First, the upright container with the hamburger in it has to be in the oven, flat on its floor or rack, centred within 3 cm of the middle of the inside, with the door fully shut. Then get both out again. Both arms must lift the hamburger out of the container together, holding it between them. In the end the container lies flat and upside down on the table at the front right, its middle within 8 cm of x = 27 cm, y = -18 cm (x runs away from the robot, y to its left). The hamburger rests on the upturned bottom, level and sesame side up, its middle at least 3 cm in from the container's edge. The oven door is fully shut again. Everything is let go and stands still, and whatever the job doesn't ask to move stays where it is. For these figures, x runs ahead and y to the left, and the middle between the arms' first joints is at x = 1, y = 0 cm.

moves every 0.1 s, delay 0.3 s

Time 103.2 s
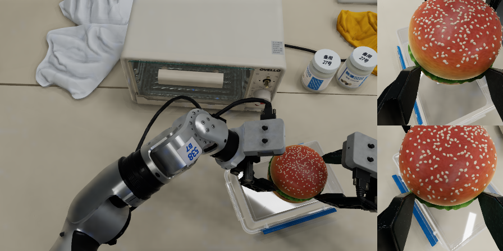C563 R554635294429568519528502596061e577601239 L538635297580559486487495401062e470615275

R495497509503500502500 L505499500504503498500
R496498507503500502500 L507500498503504498500
R497500505503500501500e500497502 L508501496503504498500
R498499505503500501500e500496501 L508501496503503499500
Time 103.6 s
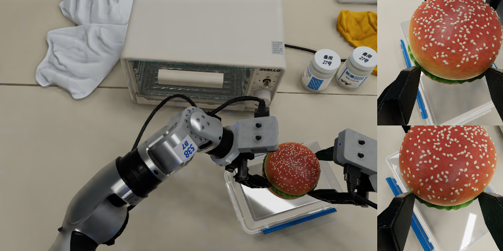C563 R552637296429568519527502596061e577603241 L536637299579559487487495401062e469615275

R498497504503500502500 L509498495504503499500
R498494504503500503500 L509495496504503499500
R498493504503500502500 L509494496504503498500
R498492504503500502500 L509493495503503498500
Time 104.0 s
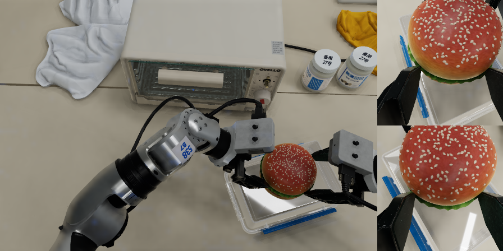C563 R552640297429568518527502596061e576603242 L535639299579559486487494401062e469616274

R498492504503500502500 L509493495503503498500
R498492505503500502500 L509493496504503498500
R498492505503500502500 L509493496504503498500
R498492505503500502500 L509493496504503498500
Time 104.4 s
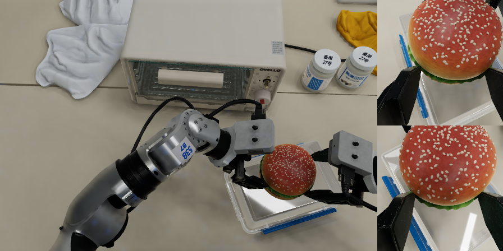C563 R552640297429568518527502596061e576603242 L536640299579559486487495401062e469616274

R498492504503500502500 L509493495503503498500
R498492504503500502500 L509492495503503499500
R497493504503500502500 L508493495503503499500
R497493504503500502500 L508493496503503499500
R498493504503500502500 L508493496503503498500
R498493504503500502500 L508493496503503498500
R498493504503500502500 L508493495503503498500
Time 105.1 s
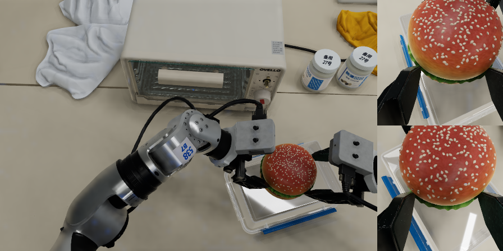C563 R552640297429568518527502596061e576602242 L536640299579560487487495401062e469616274

R497493504503500502500 L508493495502503498500
R497493503503500502500 L507493495502503498500
R497493503503500502500 L507493495502503498500
R497493503503500502500 L507493495502503498500
R497493504503500502500 L507493496502503498500
R497493504503500502500 L507493496502503498500
R504493503503501502521 L501494497502503498520
R510493501503502502521 L495494498502503498520
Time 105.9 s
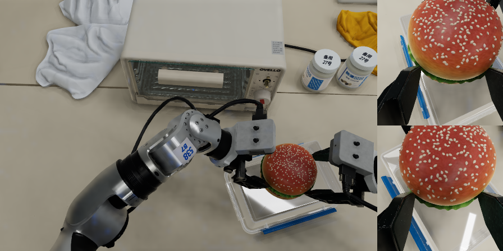C563 R552640297429568519527502596061e576602242 L536640299579560487487496401062e469616274

R518494502503505501510 L489493498501503499511
R523494502503508500500 L482494502
R524487503504513502500 L476487501
R523481504506517505500 L471480501
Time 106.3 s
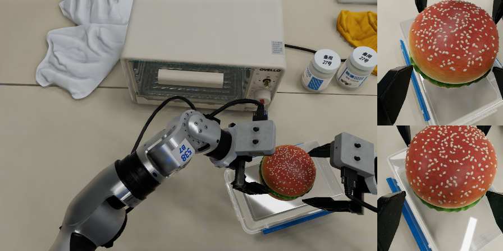C563 R551639295427566517524502597081e576602241 L535638299580558487485498401081e468617274

R517481506506515505500 L478481500
R514481508507513504500 L476485497500498497500
R515482509506513504500 L470486496500494494500
R516484508505514503500 L468487495500492493500
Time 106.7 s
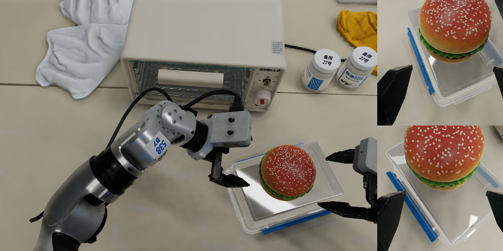C563 R558637294427563526536503593081e577600238 L526635301580559487485498401081e460616275

R516484509506514503500 L470487493501492492500
R516484509506514502500 L468488493501491492500
R515484509506513502500 L467489494501491492500
R512486508505509501500 L479489496502494494500
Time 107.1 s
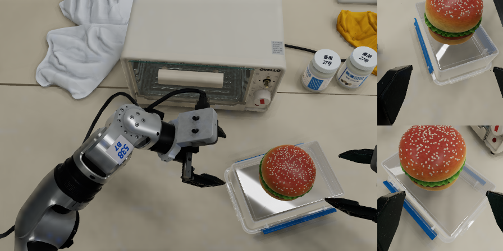C563 R561634294427557537547503588081e578598234 L514633301584554493494498400081e450619272

R511488508504508501500 L483490497502495494500
R512490508504508500500 L484492497501495495500
R513491507503509500500 L483494497500495496500
R512490506503508499500 L486493498501497496500
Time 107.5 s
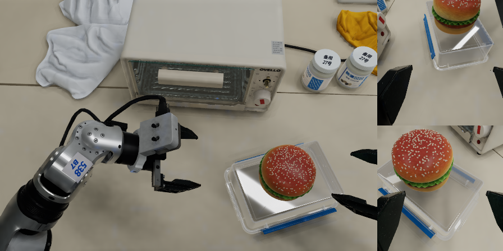C563 R564631295429553546556502583081e578595232 L504631299588547503504498400081e440623265

R511491506503507499500 L488495498500497497500
R510491506503506499500 L490495499500498497500
R509492506503505498500 L492495498500498498500
R510493506502506498500 L491497499500498498500
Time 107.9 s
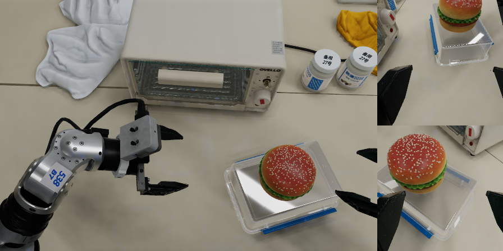C563 R566630296430550551561503579081e578594232 L498630299590543509511498401081e436624261

R510493506503506498500 L491497498500498498500
R509493505502505498500 L492497499
R508493505502504498500 L496497498
R508494505502504497500 L498498499
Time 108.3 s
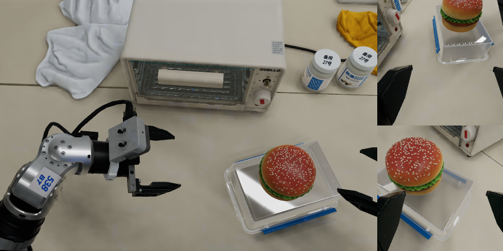C563 R566629296431549554563504577081e578593231 L495629299591541512514498401081e434625259

R508495505502504497500
R508495505502503497500
R507494505502503497500
R508496504502503497500
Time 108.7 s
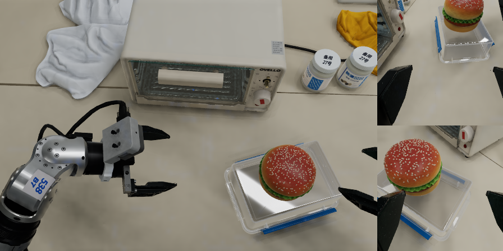C563 R567629296432549555564503577081e578592231 L494629299591540513515498401081e433625258

R509497503501503497500
R508495505502503497500
R508496504501504497500
R508497504501504497500
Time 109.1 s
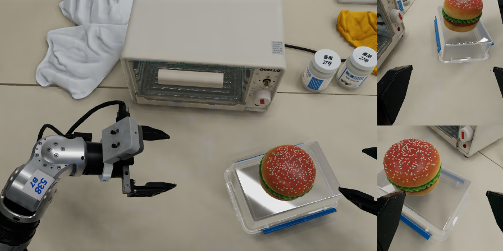C563 R567629296432548555564503577081e577592231 L494628298591540513514498401081e433625258

R507496504501503498500
R507495505502503498500
R508497504501503497500
R509497503501503497500
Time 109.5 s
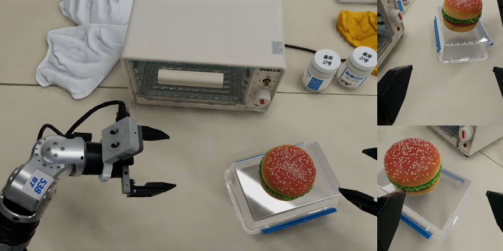C563 R567629296432548555564503577081e577592231 L494628298591540512514498401081e433625258

R508497504501503497500
R508497504501504497500
R508497504501504497500
R508496504501503497500
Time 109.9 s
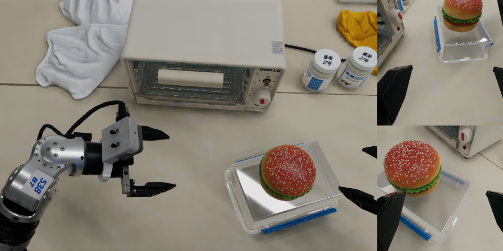C563 R567628297432548555564503577081e578592231 L494628298591540512514498401081e433625258

R508494505502503497500
R508496504502503497500
R508498503501503497500
R508496504502503497500
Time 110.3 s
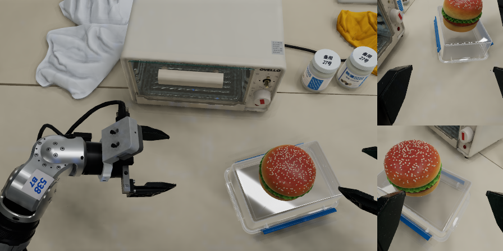C563 R567628297432548555564503577081e578592231 L494628298591540512514498401081e433625258

R508496504501503497500
R508496504501503497500
R508496504501504497500
R508497504501504497500
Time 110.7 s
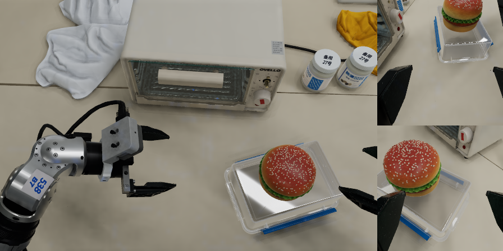C563 R567628296432548555564503577081e578592231 L494628298591540512514498401081e433625258

R507496504502503497500
R507495505502503497500
R507495505502503497500
R507496505501503497500
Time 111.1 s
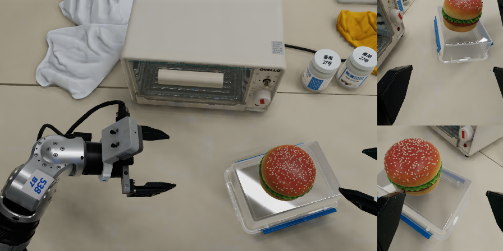C563 R567629296432549555564503577081e577592231 L494628298591540512514498401081e433625258

R508496505501503497500
R508497504501503497500
R509498503501504497500
R508497503501504497500
